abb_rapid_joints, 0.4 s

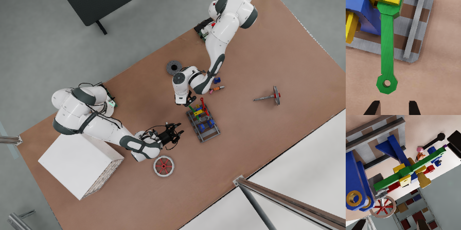R joints -19 17 41 -134 90 127 63, 445 -142 193, -1 93 -37, -87 17 46, 51. L joints -36 26 -31 -115 35 135 -95, 299 -7 111, 19 3 -98, 12 -99 -1, 31. Camera 547 -258 1466, -16 9 -98, 56 83 -1
T_ROB_R: MoveAbsJ [-18.9,17.2,41.0,-134.5,89.7,127.5,63.3], vmax, fine, tool0;
T_ROB_R: g_MoveTo 51.3;
T_ROB_L: MoveAbsJ [-35.5,26.1,-30.6,-114.8,34.8,135.3,-94.9], vmax, fine, tool0;
T_ROB_L: g_MoveTo 30.7;

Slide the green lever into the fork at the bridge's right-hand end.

T_ROB_R: g_MoveTo 51.2;
T_ROB_L: MoveAbsJ [-35.3,23.8,-30.6,-116.8,34.9,136.1,-96.0], vmax, fine, tool0;
T_ROB_L: g_MoveTo 30.8;
